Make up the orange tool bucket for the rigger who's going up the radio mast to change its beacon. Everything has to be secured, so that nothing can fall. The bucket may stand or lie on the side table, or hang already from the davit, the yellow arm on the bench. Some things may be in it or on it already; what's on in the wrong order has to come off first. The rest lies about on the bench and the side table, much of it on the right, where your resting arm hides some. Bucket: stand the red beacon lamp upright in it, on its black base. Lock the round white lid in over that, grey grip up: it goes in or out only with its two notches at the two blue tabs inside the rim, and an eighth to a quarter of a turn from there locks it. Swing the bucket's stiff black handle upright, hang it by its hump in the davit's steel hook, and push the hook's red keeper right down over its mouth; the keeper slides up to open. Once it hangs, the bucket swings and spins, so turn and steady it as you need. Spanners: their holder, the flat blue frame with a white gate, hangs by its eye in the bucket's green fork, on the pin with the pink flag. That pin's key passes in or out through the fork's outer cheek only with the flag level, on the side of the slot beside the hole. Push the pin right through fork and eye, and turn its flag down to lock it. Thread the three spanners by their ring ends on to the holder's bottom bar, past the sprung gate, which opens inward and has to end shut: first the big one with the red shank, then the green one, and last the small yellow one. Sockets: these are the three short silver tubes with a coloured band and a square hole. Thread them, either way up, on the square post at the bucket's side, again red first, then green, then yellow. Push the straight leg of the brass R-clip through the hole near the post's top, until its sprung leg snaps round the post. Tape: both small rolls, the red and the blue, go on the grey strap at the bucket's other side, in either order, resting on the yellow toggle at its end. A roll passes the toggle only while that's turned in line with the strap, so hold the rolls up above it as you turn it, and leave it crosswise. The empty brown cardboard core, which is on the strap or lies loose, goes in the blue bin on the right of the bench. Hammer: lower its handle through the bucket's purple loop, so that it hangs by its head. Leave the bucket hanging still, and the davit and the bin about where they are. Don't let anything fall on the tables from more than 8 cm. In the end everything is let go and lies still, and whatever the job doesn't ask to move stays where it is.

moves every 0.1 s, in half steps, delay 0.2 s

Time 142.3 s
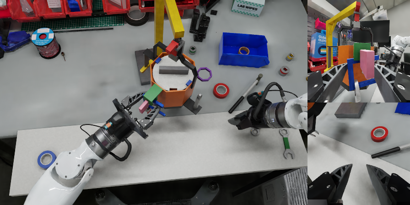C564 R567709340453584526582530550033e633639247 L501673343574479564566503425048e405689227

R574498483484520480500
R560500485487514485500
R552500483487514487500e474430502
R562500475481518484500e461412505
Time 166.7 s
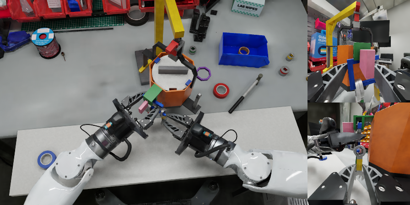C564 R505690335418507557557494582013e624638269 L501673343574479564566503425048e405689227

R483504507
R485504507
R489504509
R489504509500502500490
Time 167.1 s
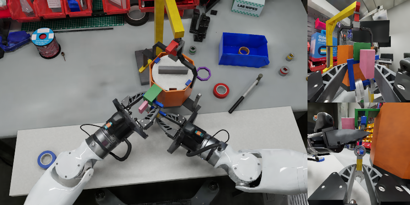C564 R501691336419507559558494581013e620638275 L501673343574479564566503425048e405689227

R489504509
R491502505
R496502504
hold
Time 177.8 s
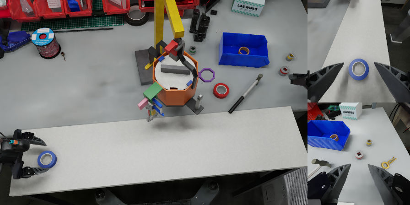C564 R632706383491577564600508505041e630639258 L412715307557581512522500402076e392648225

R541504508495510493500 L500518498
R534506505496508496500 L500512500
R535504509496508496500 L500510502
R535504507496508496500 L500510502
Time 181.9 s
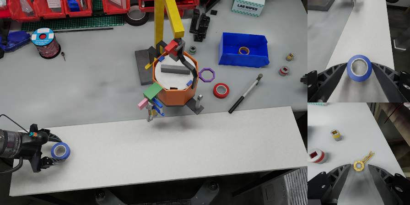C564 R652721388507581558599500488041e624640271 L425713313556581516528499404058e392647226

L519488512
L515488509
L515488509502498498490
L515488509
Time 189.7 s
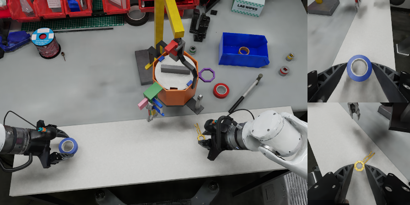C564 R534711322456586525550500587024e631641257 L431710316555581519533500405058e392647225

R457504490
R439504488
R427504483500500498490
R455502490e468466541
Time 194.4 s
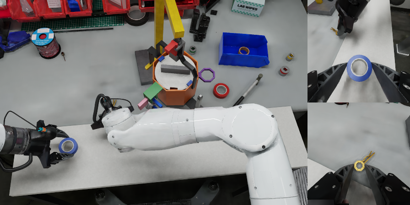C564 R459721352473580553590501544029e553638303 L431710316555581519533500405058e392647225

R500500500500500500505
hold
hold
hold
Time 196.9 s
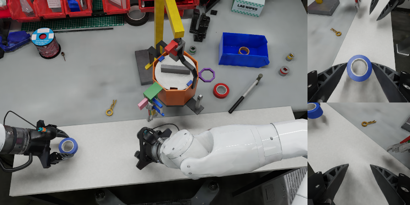C564 R492713318460586532562500578051e599633293 L431710316555581519533500405058e392647225

R549498494500488500500
R548500498500492500500
R562500500498488500500
R574500505498490500500
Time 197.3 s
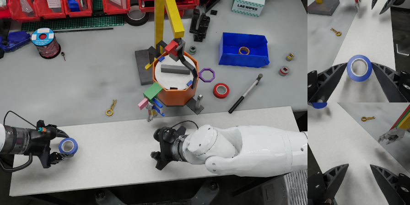C564 R504712317457586527553500585051e613636283 L431710316555581519533500405058e392647225

R550500502
R548500502498498500500
R560498505500494500500e537500443
R571498510e538502435
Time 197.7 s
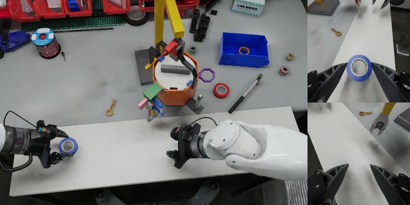C564 R517712318455586524547500588051e623639271 L431710316555581519533500405058e392647225

R549498510
R549496512
R561496516
R572496521
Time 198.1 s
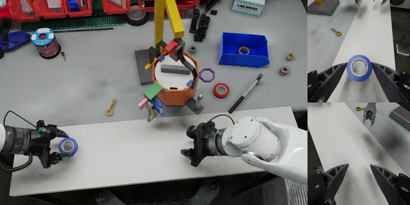C564 R527712319455586523546500589051e628640262 L431710316555581519533500405058e392647225

R547496512
R540494528502510502500 L518500498500502500490
R544492544504514502500 L535502495
R553490555504518502500 L543502494500504500490
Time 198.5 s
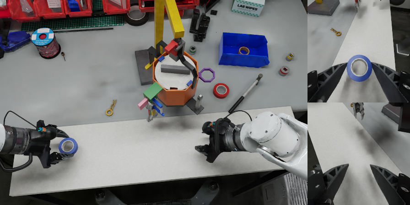C564 R538711323455586525548500588051e632643254 L433711316555581519532500405058e392647225

R535494535502512500500 L527500494
R535494537504516500500 L539502493500504500490
R544492548506522503500 L559502491
R551492555508524503500 L572502486500506498490
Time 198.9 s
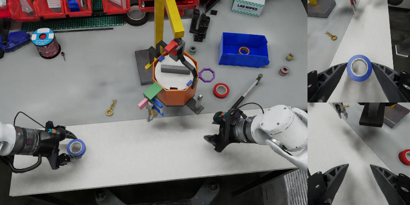C564 R546710332458585532558498582051e633645251 L440711315556581518531500405058e392647225

R533494535506516501500 L547502492
R533494533504516502500 L545504492
R544492544506520503500 L561504489500504502490
R555492555508524503500 L574504485500508500490
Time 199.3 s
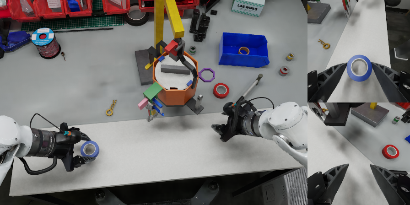C564 R554708341461583541568496573051e633646249 L451711314557581518529500404058e392647226

R535494535504516502500 L547502490
R537494533504516502500 L547504490498504500490
R546492544506520503500 L561506491500504502490
R556492551508524503500 L573506487500508502490
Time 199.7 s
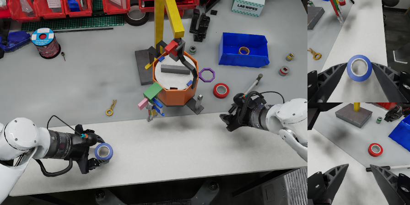C564 R564707351467580550579494561051e634646248 L464712312557581516526501404058e392646229

R535494533506516501500 L549504488498506500490
R538496529504514502500 L549504490
R549492541506520505500 L561506495500504500490
R560492548508524503500 L575506491500508500490
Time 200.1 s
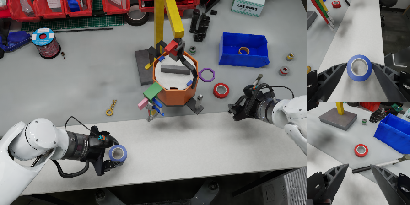C564 R571706358471577557585493552051e634646248 L474712311557581515525500403058e393644233

R536496527506514501500 L547506492
R538496527506516503500 L549504492
R551494537506520505500 L562504500500504502490
R562492544508524503500 L577504493500508502490
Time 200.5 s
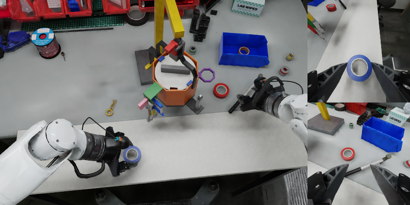C564 R581704365478573564592493539051e634647248 L485713310558580514523501403058e394642240

R538496527506516503500 L549504494
R534498523504514502500 L549506492e513502539
R549494535506520505500 L562504500498504500490e519502554
R560490544510522503500 L577508491496508500490
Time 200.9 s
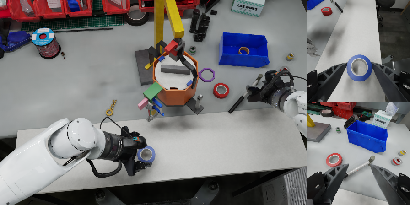C564 R590702372485570570596494526051e633646248 L497712311557581514521502402058e397640249

R538496525506514501500 L549508494
R538504523504514502500 L549506496
R549502535506520505500 L560504503500502498490
R565504540508524503500 L572504500
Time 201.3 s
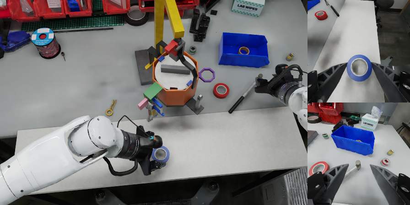C564 R599700379493566575599495514051e633646250 L508713311558581511519500402058e401640259

R538504523504514500500 L546506498
R538512522504514502500 L546504500502504500490
R551512533506518503500 L555502509e536488545
R565520536506522503500 L568502506500504498490e546486552
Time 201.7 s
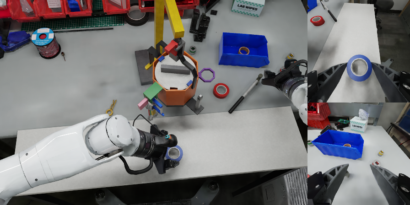C564 R609701386501561579600497501051e632645253 L519713312559580512518501402058e407640267

R542514522504516500500 L546502504
R541514518504514500500 L538506503
R540512524506516503500 L539510508502502500490
R544516522504516500500 L538512503
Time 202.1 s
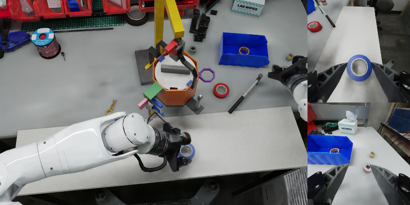C564 R620703393512557581599499486051e631645258 L530714314559580512517502401058e413639275

R533514517502512500500 L532510501
R529510513502510502500 L528506503
R521506510502508500500 L522504500500502498490
R510504505 L514510499e511492507
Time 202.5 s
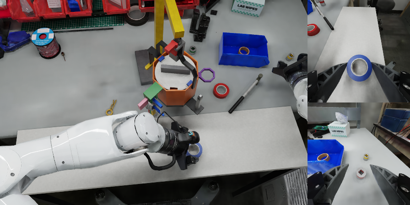C564 R627705396518555581597500478051e630645261 L535716315560579511516502401058e417639279

R500504500 L508514501e509492507
L504514502
L506512503
L506516501
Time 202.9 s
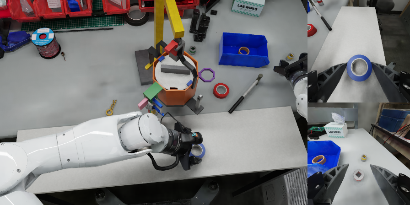C564 R628705397519555581597500477051e629645262 L537718315560579511516502401058e419639281

L506514501
L504510498
L502504500
hold
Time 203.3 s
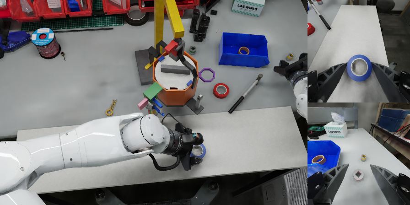C564 R628705396519555581597500477051e629645262 L537720315560579511516502401058e420640281

hold
hold
L502502500500500500519
L502502498500500500519
L500500498500500500515
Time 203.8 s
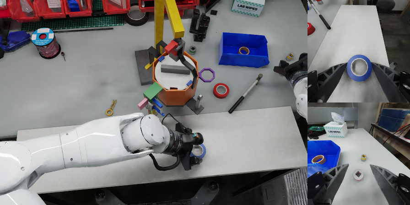C564 R628705396520555581597500477051e629645262 L537720315560579511516502401060e420640281

hold
hold
hold
hold
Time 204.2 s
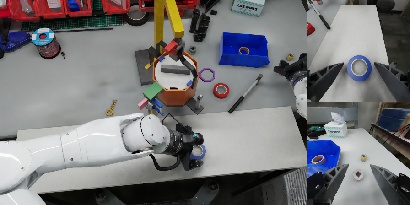C564 R628705396520555581597500477051e629645262 L537720315560579511516502401075e419639281

R500522502500502500500 L488474497
R500544502500504500500 L474448494
R500554498498506500500 L454456494500498500500
R502546498 L444480493
R500536500500504500500 L444494493500496502500
R502520500 L468494499
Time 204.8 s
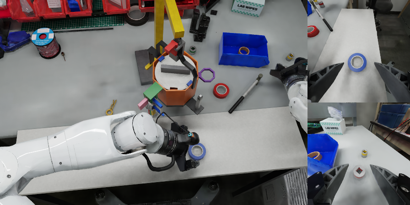C564 R627714397522555580596500474051e628646264 L530714312560579510515501401075e415637276

R502512500 L474496498500496502500
R504508500 L472500494
R502508500 L472498494e486486479
R500508500 L476498498e489484483
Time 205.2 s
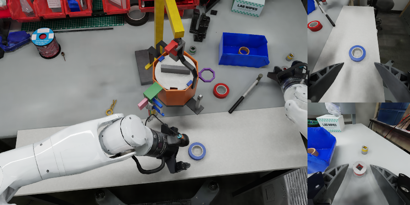C564 R627717397523555580596501472051e627647266 L524713311559580511517501402075e410636271

R500506502 L482494500500498502500
R500506502 L484496501
R502504502 L484498497
R502504500 L482500496
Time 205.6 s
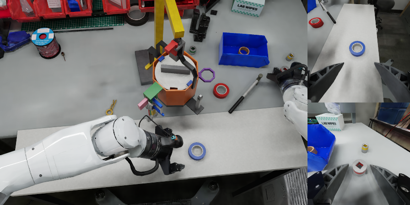C564 R627719397523555580596501472051e627647266 L520713310558581511518501402075e408634268

R502504500 L484498499
L492498499
hold
hold
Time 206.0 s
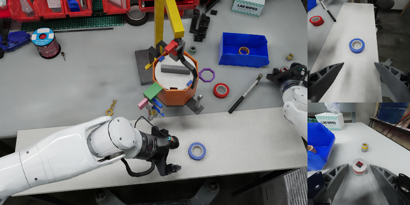C564 R627719397523555580596501472051e627647267 L518713309558581511518500402075e406634266

hold
hold
R500498500500500500460 L498500502500500500467
R500500500500500500460 L500500502500500500467
R500500500500500500462 L500500500500500500480
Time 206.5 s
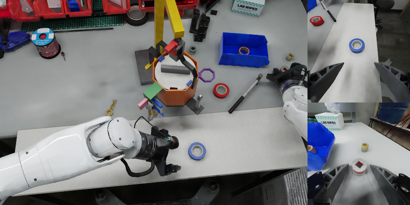C564 R628719397523555580596501472037e627647267 L518713309558581511518501402062e406634265

R500500500500500500469
R500498500500500500469
R500498500500500500469
hold
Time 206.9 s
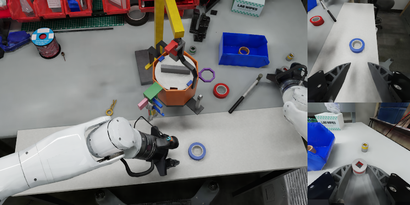C564 R628719397523555580596501472031e627647266 L518713309558581511518500402042e405635264

R498476500 L481492514498490500500
R498452500 L459484528498480500500
R478438498502488500490 L444484541500472498500
R461440492502478502490 L438486543500470498500
R461454488502480502490 L445492533500474498500
R455458488504476502490 L445496533500474498500
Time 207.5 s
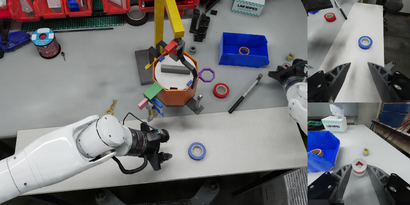C564 R623710395515556581598500482031e629646261 L506710317555581521537499407042e401636257

R443462483502470502490 L437500532498470498500
R457470486502478500490 L447498527500474498500
R455468486502478500490 L451498530500474498500e489498471
R443466481502472500490 L446500537500472500500e492496473
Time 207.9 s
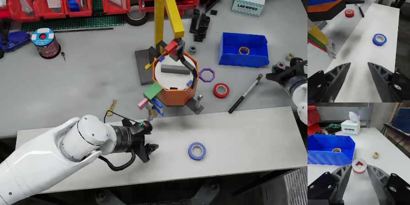C564 R614704392502555583600501497031e632646255 L497710322552580530552499414042e398638251

R453466484504476502490 L452494540502476500500
R453466482502476502490 L452496538502476498500
R446464477502474500490 L446500543502470498500
R451464482502478500490 L452500538500474500500
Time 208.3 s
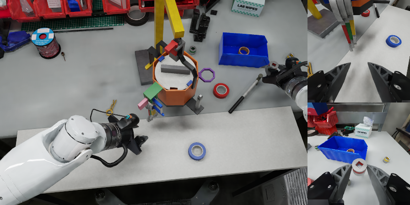C564 R602698387483555582598501519031e633646251 L485710331545579542569499427042e396638246

R452466480502476500490 L457500534500476500500
R446462475502472500490 L452498540502472498500
R452466476502476500490 L457498536502476498500
R452464476504478500490 L457500534502476500500
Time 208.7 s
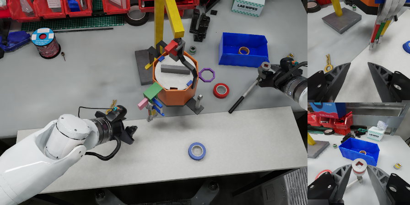C564 R591692382468555577593501537031e634647248 L476709339536579550581500442042e395639244

R446462471502474498490 L454498540502472498500
R448462473502476498490 L457498534502476498500
R450460473502476500490 L457500534502476500500
R447462467502474498490 L455500536502474498500e503490506
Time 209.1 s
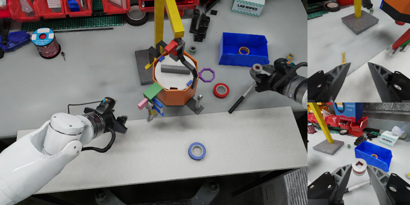C564 R581686376455555571585500553031e634647247 L467708347527577558591500458042e395639244

R453462470504476498490 L459500534502476500500
R451462467504476500490 L476494522502488502500
R451462465502474498490 L497496506
R451462465502476498490
